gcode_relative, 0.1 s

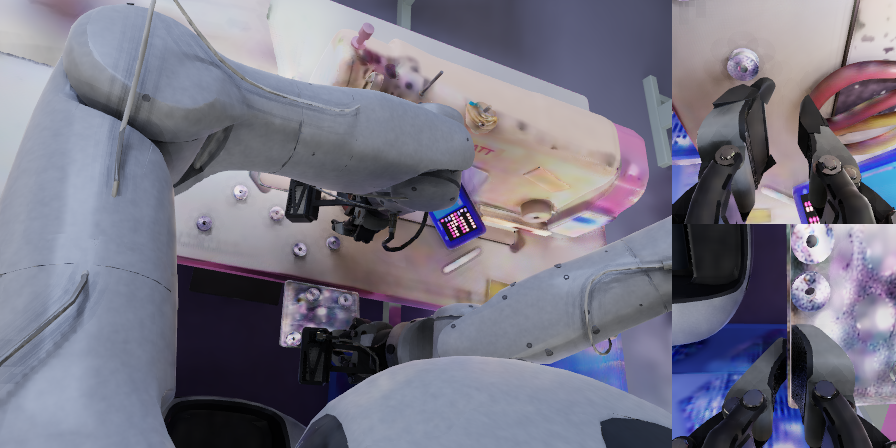R 196 -42 -8, 8 31 -95, 99 6 10, 2. L 384 -34 48, 7 -6 -100, 100 -1 7, 13. Camera 81 235 717, 38 -32 -87, 8 -92 37

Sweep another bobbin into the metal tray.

T1 G91 G1 X-0.4 Y-0.2 Z-0.2 A0.0 B0.0 C0.0 S0.0
T2 G91 G1 X-0.7 Y-0.1 Z0.4 A0.0 B0.0 C0.0 S11.7
